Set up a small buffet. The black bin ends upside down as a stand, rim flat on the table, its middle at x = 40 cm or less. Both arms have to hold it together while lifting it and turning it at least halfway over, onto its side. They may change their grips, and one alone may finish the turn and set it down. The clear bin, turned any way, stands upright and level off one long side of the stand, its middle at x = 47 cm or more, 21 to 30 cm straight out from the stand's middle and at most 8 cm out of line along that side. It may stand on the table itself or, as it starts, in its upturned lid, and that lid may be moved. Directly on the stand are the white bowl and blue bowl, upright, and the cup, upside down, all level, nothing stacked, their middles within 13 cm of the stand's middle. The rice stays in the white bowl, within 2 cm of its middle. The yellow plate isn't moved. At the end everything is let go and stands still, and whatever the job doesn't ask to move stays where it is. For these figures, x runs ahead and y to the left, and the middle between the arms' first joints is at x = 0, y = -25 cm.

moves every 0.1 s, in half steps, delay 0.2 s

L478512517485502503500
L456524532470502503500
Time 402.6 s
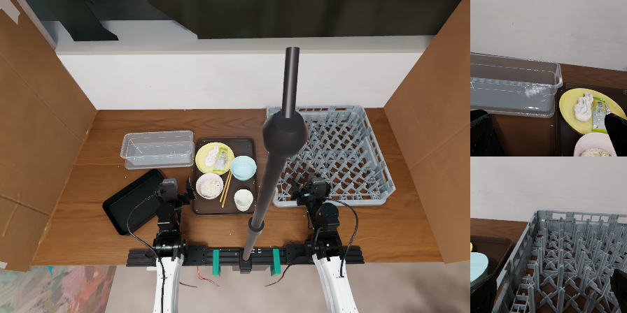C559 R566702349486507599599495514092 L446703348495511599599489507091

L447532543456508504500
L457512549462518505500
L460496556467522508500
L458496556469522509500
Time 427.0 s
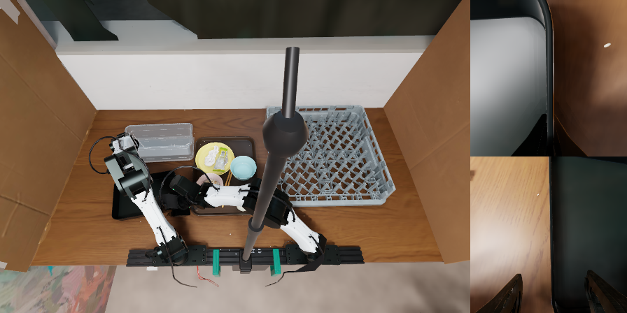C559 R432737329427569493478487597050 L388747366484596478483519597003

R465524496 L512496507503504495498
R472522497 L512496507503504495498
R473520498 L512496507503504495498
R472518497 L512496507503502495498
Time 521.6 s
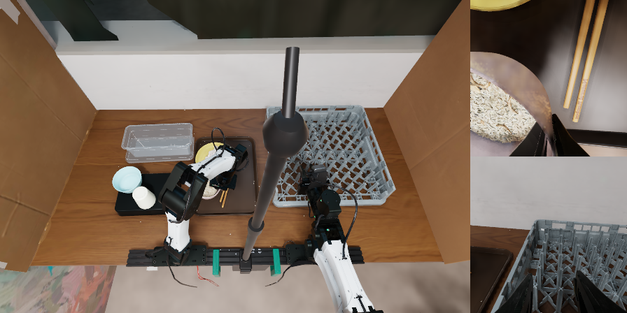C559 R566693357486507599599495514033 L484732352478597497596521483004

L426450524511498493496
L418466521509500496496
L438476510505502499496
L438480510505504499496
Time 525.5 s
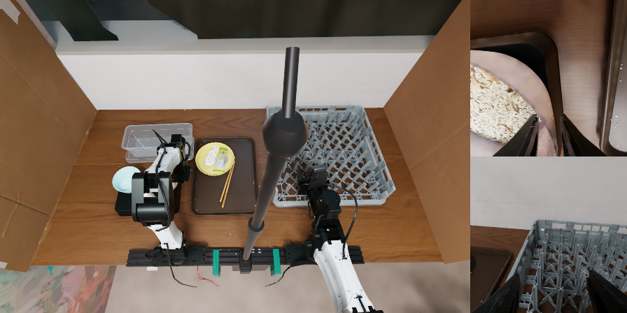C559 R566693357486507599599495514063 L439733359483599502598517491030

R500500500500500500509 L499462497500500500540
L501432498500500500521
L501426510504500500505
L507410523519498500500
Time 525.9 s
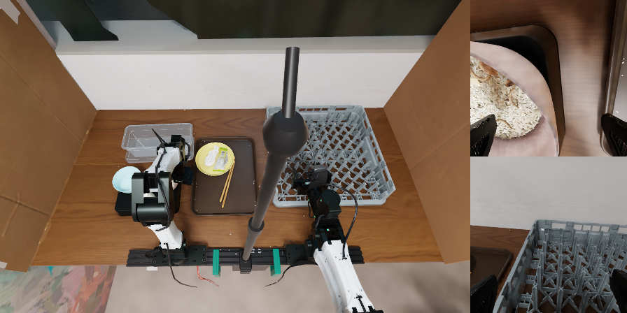C559 R566693357486507599599495514090 L439732357483599497598517491088

L515400514521498496500
L531398499532496489500
L542406495542492483500
L543432490532494484500
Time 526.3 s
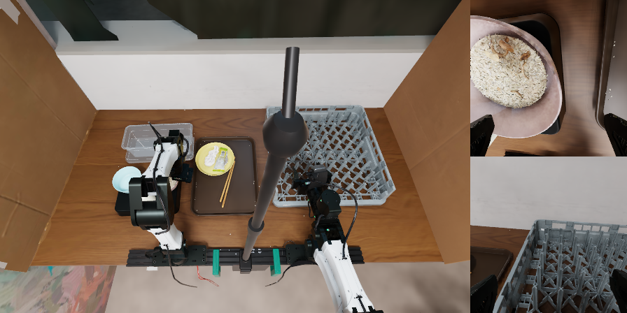C559 R566693357486507599599495514090 L439722356483599498598517492090

L543454479525494482500
L542470476520494482500
L540468475522494483500
L537466485521494484500
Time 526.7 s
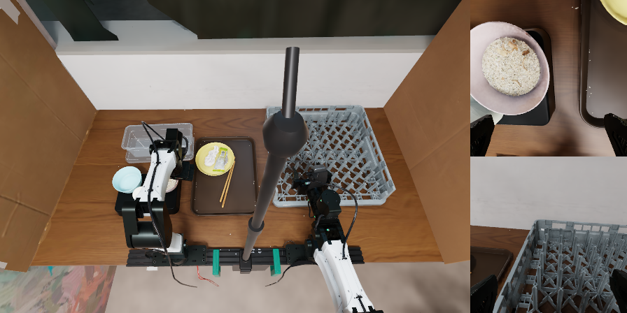C559 R566693357486507599599495514090 L444712354488598513599513496090

L530470488518494485500
L528476488517496487500
L527476490516496489500
L525476489513498489500
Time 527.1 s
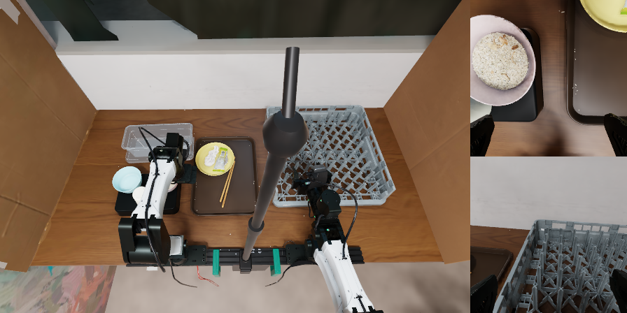C559 R566693357486507599599495514090 L447709351493597521600508499090

L523478493513498489500
L521480492513498489500
L521478492513498489500
L518480492510498492500
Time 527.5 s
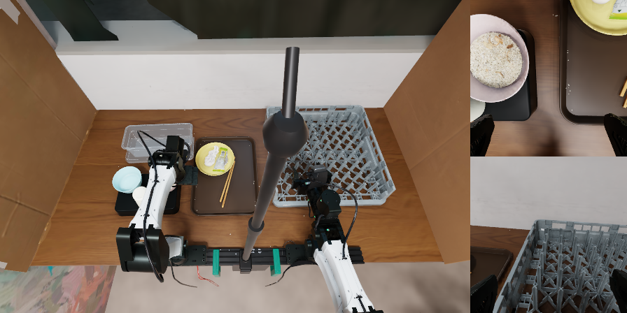C559 R566693357486507599599495514090 L450708350495596526600505501090

L516484496507500492500
L514488496506500494500
L511488497506500494500
L511488497506500494500
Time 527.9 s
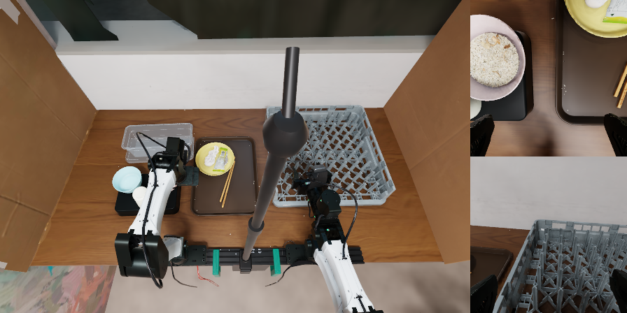C559 R566693357486507599599495514090 L451707349497596529600503502090

L511486497506500494500
L511486497506500494500
L511486497506500494500
L511486497506500494500
L511486497505500496500
L508490498
L505494499
L503494499
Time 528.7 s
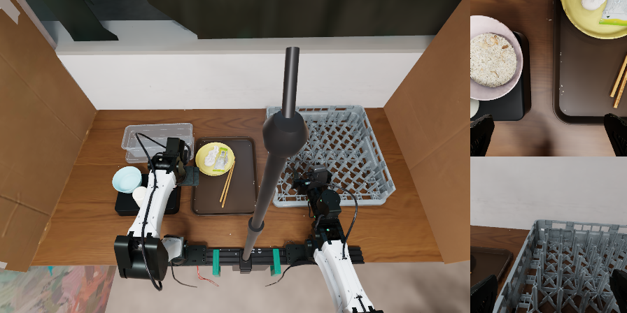C559 R566693357486507599599495514090 L452706349498595530600502502090

L503494499
L503494499
L503494499
L503494499
L503494499
L503494499
L502496501
L502496501
hold
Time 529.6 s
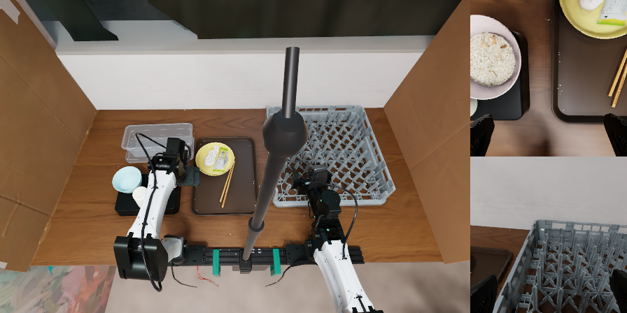C559 R566693357486507599599495514090 L452706349498595530600501502090

L499496502
hold
hold
hold
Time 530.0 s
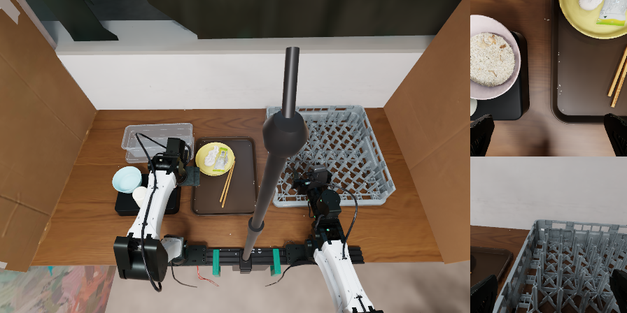C559 R566693357486507599599495514090 L452705349499595530600501502090

hold
hold
L499496502
L501496503
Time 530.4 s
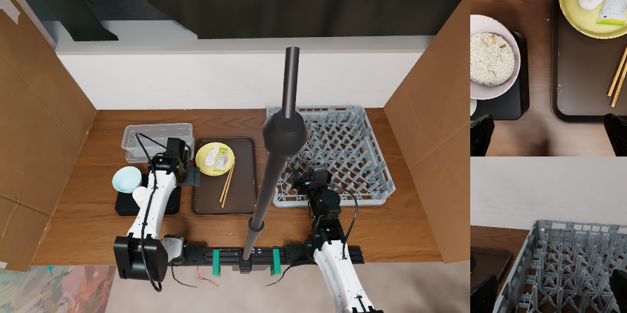C559 R566693357486507599599495514090 L452705349499595530600501502090

L501496503
L501496503
L501496503
L501496503
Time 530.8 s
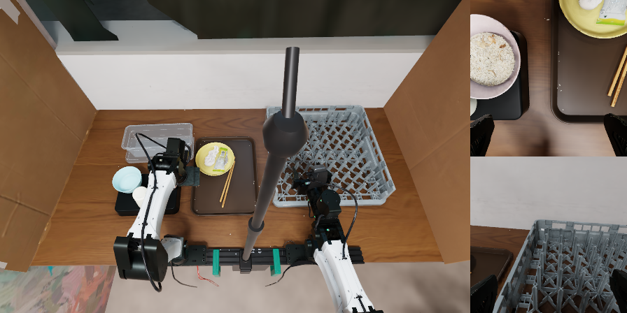C559 R566693357486507599599495514090 L452705349499595530600501502090

L499496502
done
